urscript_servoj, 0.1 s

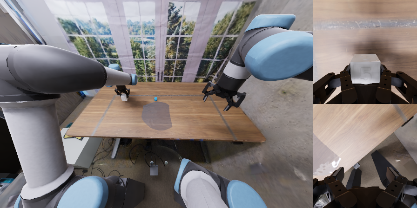R joints -204 -116 115 -88 -90 18, 332 -252 323, -1 0 -100, -66 -75 0, 85. L joints -183 -55 89 -123 -90 -2, 673 351 67, -1 0 -100, -1 -100 0, 48. Camera 34 19 633, 69 2 -72, 2 -100 -1
servoj([-3.5627, -2.0243, 2.0051, -1.5430, -1.5724, 0.3066]) # right
rq_move(0) # right
servoj([-3.1935, -0.9640, 1.5458, -2.1410, -1.5705, -0.0426]) # left
rq_move(112) # left

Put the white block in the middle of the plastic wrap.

servoj([-3.1945, -0.9817, 1.5355, -2.1219, -1.5712, -0.0423]) # left
rq_move(232) # left
